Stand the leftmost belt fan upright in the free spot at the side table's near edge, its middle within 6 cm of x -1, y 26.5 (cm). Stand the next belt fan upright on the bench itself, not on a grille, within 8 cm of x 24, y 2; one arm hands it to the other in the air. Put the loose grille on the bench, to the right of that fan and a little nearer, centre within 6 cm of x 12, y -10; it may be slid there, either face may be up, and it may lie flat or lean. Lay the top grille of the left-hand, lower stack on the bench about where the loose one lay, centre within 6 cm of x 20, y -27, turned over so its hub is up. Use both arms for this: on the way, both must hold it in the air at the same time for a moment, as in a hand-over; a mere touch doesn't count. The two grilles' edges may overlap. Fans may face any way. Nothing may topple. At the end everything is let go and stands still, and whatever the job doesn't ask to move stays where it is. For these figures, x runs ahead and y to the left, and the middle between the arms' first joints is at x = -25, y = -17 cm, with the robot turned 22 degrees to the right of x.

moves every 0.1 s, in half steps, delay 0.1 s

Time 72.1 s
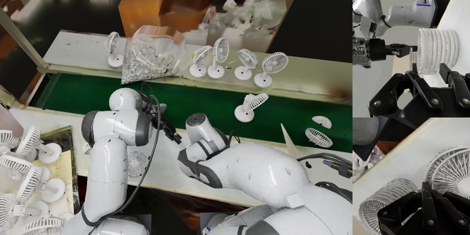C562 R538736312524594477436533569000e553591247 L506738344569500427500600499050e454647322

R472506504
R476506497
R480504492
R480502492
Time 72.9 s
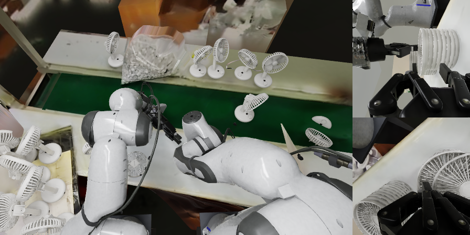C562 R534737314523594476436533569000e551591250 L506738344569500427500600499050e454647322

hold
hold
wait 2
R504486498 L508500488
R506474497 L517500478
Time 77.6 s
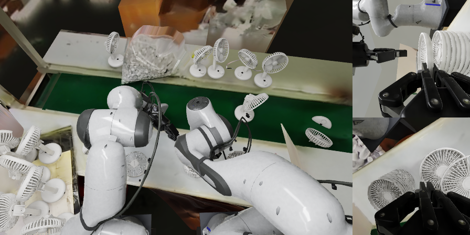C562 R535715319519596480424527559011e559592234 L508727341570499428498600497012e455637318

R476426627500438533518 L454486542470506530490
R472424632500436533510 L463496529462508539490
R467428626499434531518 L470502521454508545490
R462430619499434531509 L470506518447508549490
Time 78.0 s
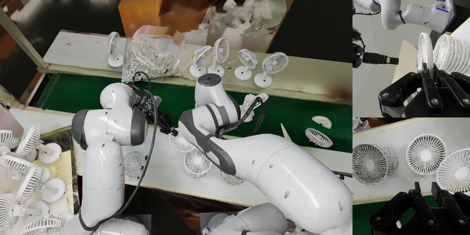C562 R533703337507599487406511534030e559592239 L501722347571498429483597481012e452637318

R456436606497432530518 L468504520444506552490
R452438594496432529509 L470504521443506554490
R444444579496432529515 L473502524443506554490
R438448568497432530507 L476502527443504554490
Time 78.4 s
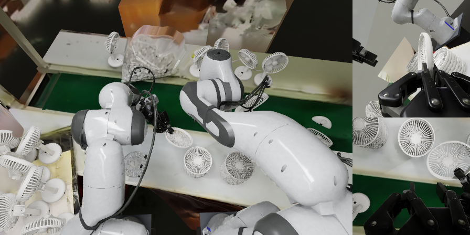C562 R527693354494599490400494500048e557591248 L496720349571497429459580456012e451639319

R430454550497432530506 L479502527443504554490e494528513
R425460538497432530500 L479502527443504554490e494528513
R417466517497432530500 L477500525443504554490
R412472504499432528500 L473500527444502552490
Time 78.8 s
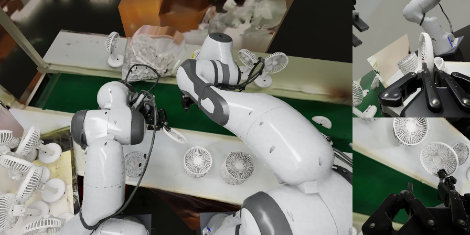C562 R517687361481597487409478466055e553592256 L492717352571496430440549436012e450640319

R416484491498440526500 L472500528444502552490
R421492483498448523500 L472500528443502551490
R431514475498460517500 L474500528442502552490
R438534470498468514500 L476502527442502552490
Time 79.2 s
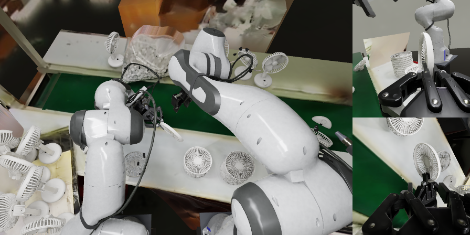C562 R504685361472594481426467441055e550592261 L487715354573495432433511427012e449640319

R450542471498478509500 L479504524449504548490
R463548472499486504500 L481504521454504545490
R478536480499494501500 L488508519463504534490
R487520485 L494510516473504527490
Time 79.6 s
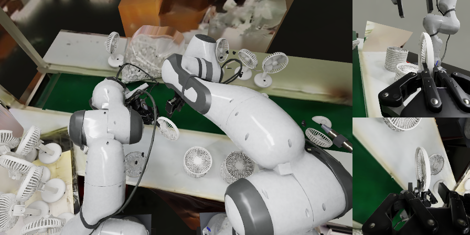C562 R497691358470593477435462434055e548593263 L483712357575495434435475428012e448641320

R492506490 L499514513484504515490
R494500492 L503516508492506509490
R494498492 L505518507497506503490
R494498492 L505518507e498522509
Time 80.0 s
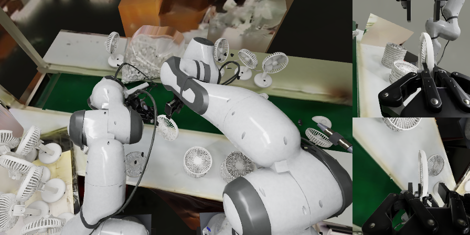C562 R497693358470592476436462433055e547593264 L482712358575495434438463431012e448641320

R494498492 L503518506
R497498492 L503516506
R501498493 L503516506
R503498494 L502512504
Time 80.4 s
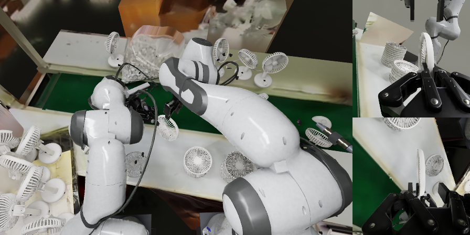C562 R496693357471592476436462433055e547593264 L482713358574496433437462432012e448642320

R504496496 L499506501
R503496497 L496500502
L493496499
L494494497
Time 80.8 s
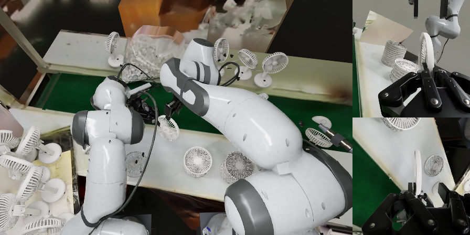C562 R496692357470592476436462433055e548593263 L483714359574495433436463433012e448644321

L496496496
L500496497
L503498497
L503498497
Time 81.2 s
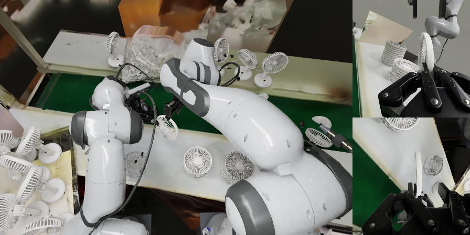C562 R496692357470592476436462433055e548593263 L482714359573495432436463433012e447644321

L503498497
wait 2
R496518499501498499495
R491532495501500499495
R482554490501500499490
R478570485500500500494
R475570486500498500491
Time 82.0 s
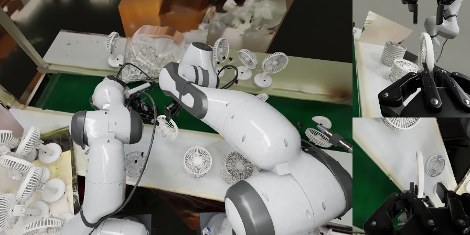C562 R495696356470593477435463433046e547593263 L482714359573495432436463433012e447644321

R478564488
R483542495
R489522501
R492508503500498503460
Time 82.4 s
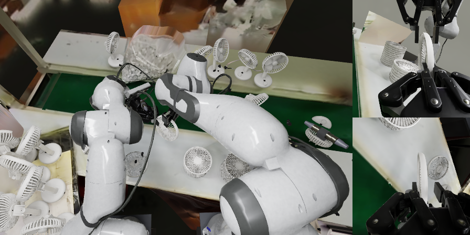C562 R493705354472593477435464434040e546593264 L482714359573495432436463433012e447644321

R494502503500498503460
R494502503500498503462
R496502502500496503472
R497504503500498503481
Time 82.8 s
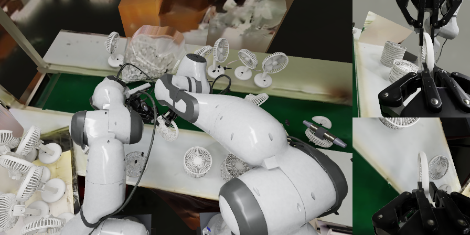C562 R493705354471593478435464433012e545593265 L482714358573495432436462433012e447643321

R494502500499498501489
R494502500499498501489
R494500500499498501489
R496500502
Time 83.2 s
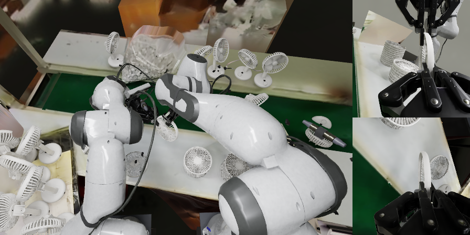C562 R493706354471593477436463433011e545594265 L482714358573495432436462433012e447643321

hold
hold
hold
L503498503
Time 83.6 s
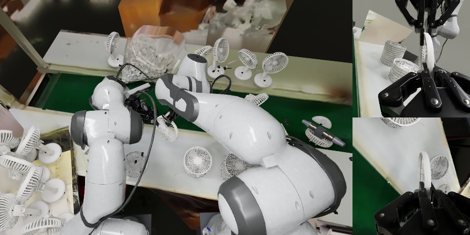C562 R492706354470593477436463433011e545594265 L482714358574496432436462433012e447643321

L503498503
L504498501
L504498501
L504498501
L504498501
L504498501
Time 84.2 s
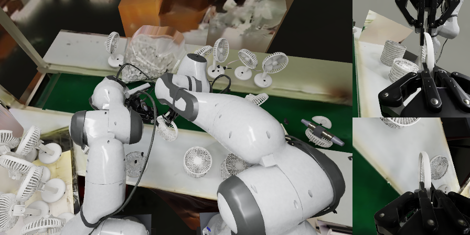C562 R492706354470593477436463433011e545594266 L482714358574496432436462433012e447643321

L504498501
L504500501
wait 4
L503500500499500499534
L503500500499500499534
L503500500499500499533
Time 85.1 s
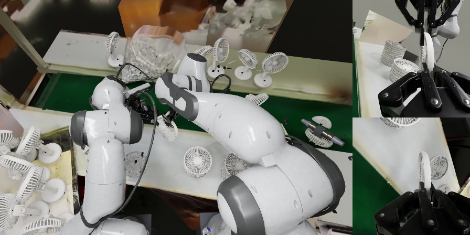C562 R491705354470592476436462433011e545594266 L483714359574496433436463433022e448643321

R504502498 L496502499499500501524
R511502499 L489502501499498501514
R516502501 L483504501499498501505
R516502501 L483504501
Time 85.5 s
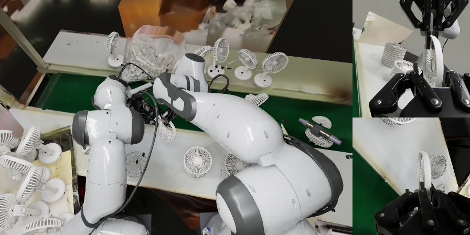C562 R490705354470592476437462432011e544594266 L484714358573495432435463433046e448643321

R513502501 L486504501
R510502498 L490504499
R507502495 L496504496
R504502496 L500502497
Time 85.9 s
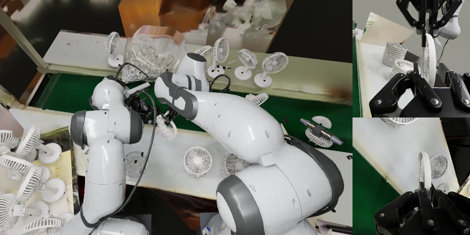C562 R491705355470592476436462433011e544594266 L482714359574495433437463432045e447643321

R504500496 L501502496
R503500497 L501502496
R503498497 L490502508
L480504517
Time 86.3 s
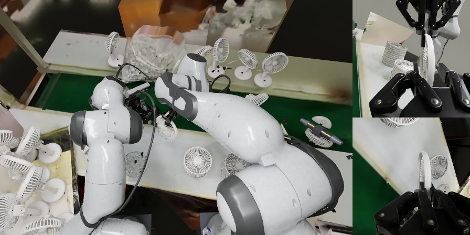C562 R492706354470592476436462433011e544594266 L482714359574495433437463432045e447643321

L458504537
L439504555
R496510502496504504490 L425494559
R490524505489506512490 L422486559
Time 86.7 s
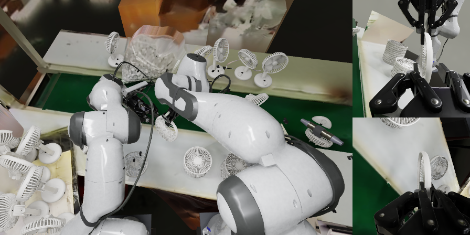C562 R492706354470593476436462433011e544594266 L478714362574497433437462432045e444646322

R481552512479510524490 L436478544
R470576521468512533490 L452472535
R465606530457514545490 L474476522
R458624543450514549490 L490482518
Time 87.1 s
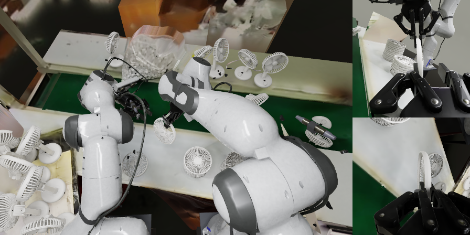C562 R490711353460587470437450440011e542596271 L467712367574497433438461432045e438652323

R457624550451514551490 L501488514
R456620555456512549490 L503492511
R458612549467510540490 L502492510
R461602543475508534490 L502492510
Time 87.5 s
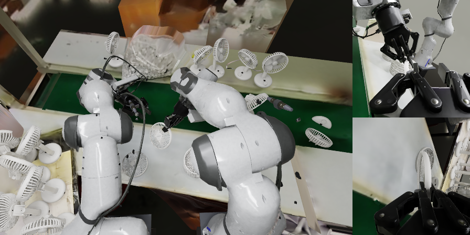C562 R486728355440567456446426460011e535606290 L467711368574497432437461433045e437653323

R468582536483504525490 L500494508
R473564530490502520490 L499496507
R477544528494502516490 L496498504
R481530524496502513490
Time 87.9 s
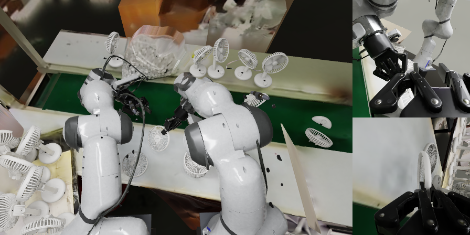C562 R484742358434559452451419468011e532618303 L467711369574495432436462433045e436655324

R484522521498502511490
R485520519498502511490
R487516518499502513490
R487512518499502513490
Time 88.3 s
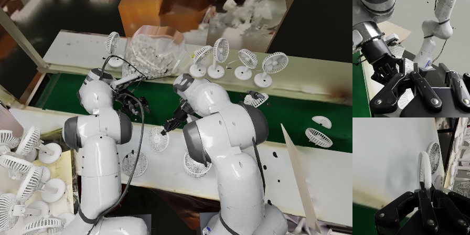C562 R484744358435558452451419468011e531620305 L467710369574495433436462433045e436655324

R487510518499502513490
R488510516499502510490
R488510516499504510490
R488510516499504510490
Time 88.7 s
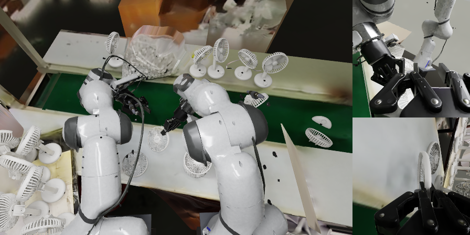C562 R483744358434558452452418468011e531621306 L467710369574495433436462433045e436655324

R491508513498502509490
R495506509499500507490
R497504506
R497502503
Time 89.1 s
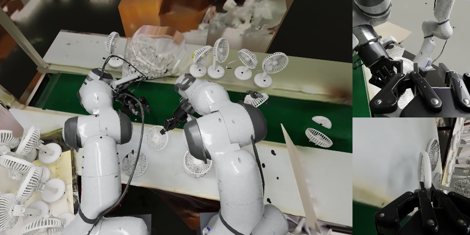C562 R482745360431555452455416469011e532623308 L467710369574495433436462433045e436655324

hold
hold
hold
hold
